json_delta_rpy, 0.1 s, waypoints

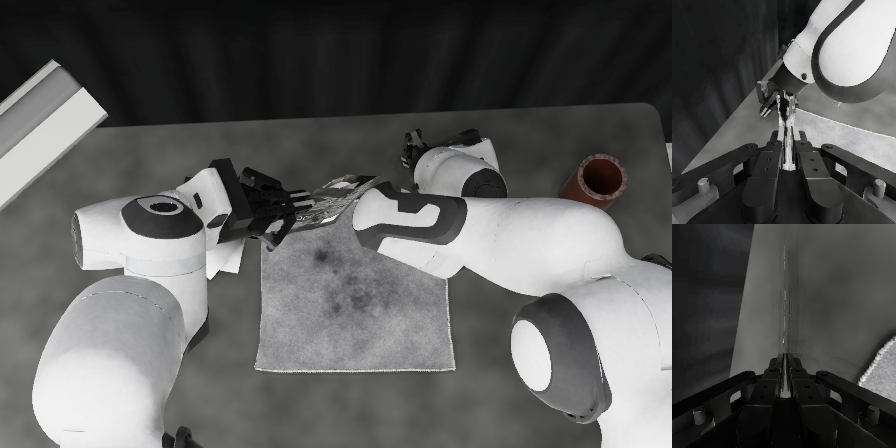R 681 -103 29, 52 19 -83, -78 -28 -56, 4. L 546 86 206, 30 -81 -50, -94 -35 0, 6. Camera 152 49 1268, 32 -1 -95, -4 -100 0

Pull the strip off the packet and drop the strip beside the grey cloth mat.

{"right": {"position": {"x": -10.8, "y": -2.6, "z": 28.1}, "rotation": {"roll": 0.0, "pitch": 0.5, "yaw": 0.2}, "grip": 0.14}, "left": {"position": {"x": 0.0, "y": 0.6, "z": -0.8}, "rotation": {"roll": 0.0, "pitch": 0.3, "yaw": -0.2}, "grip": 0.00}}
